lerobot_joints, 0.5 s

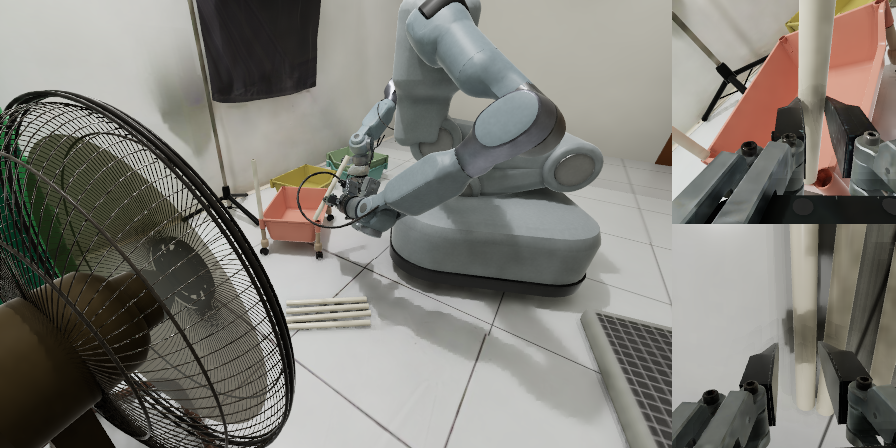R joints -48 36 -42 100 120 -20 54, 172 -236 37, -14 4 -99, -23 -97 -1, 27. L joints 103 -40 -15 -100 12 -35 1, 275 151 235, 62 -74 -26, -74 -45 -51, 15. Camera 76 1033 657, 16 -85 -50, -98 -19 0
{"right_j1.pos": -48.1, "right_j2.pos": 35.7, "right_j3.pos": -42.3, "right_j4.pos": 100.2, "right_j5.pos": 120.1, "right_j6.pos": -20.5, "right_j7.pos": 54.3, "right_grip.pos": 26, "left_j1.pos": 103.0, "left_j2.pos": -39.5, "left_j3.pos": -15.5, "left_j4.pos": -100.3, "left_j5.pos": 12.3, "left_j6.pos": -35.0, "left_j7.pos": 0.7, "left_grip.pos": 15}

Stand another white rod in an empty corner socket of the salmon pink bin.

{"right_j1.pos": -48.4, "right_j2.pos": 37.8, "right_j3.pos": -42.9, "right_j4.pos": 96.2, "right_j5.pos": 118.4, "right_j6.pos": -20.7, "right_j7.pos": 52.2, "right_grip.pos": 24, "left_j1.pos": 101.4, "left_j2.pos": -39.0, "left_j3.pos": -12.6, "left_j4.pos": -99.0, "left_j5.pos": 11.2, "left_j6.pos": -35.2, "left_j7.pos": -0.2, "left_grip.pos": 0}
